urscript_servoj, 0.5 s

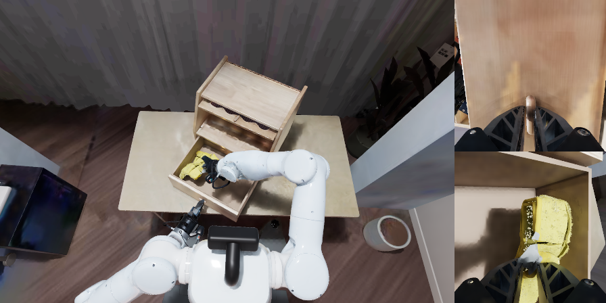R joints -160 84 132 -95 34 6 9, 434 129 138, 24 53 -81, 45 68 58, 11. L joints 132 -41 -64 -113 65 13 31, 281 139 89, 88 -46 -11, -10 5 -99, 10. Camera -24 10 1246, 45 2 -89, 5 -100 0
servoj([-2.8004, 1.4667, 2.3057, -1.6519, 0.5914, 0.1008, 0.1620]) # right
rq_move(220) # right
servoj([2.3091, -0.7155, -1.1234, -1.9739, 1.1358, 0.2218, 0.5407]) # left
rq_move(224) # left

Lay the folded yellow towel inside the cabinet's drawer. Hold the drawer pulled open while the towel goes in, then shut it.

servoj([-2.8087, 1.4279, 2.1515, -1.7882, 0.5596, 0.1280, 0.0801]) # right
rq_move(255) # right
rq_move(255) # left
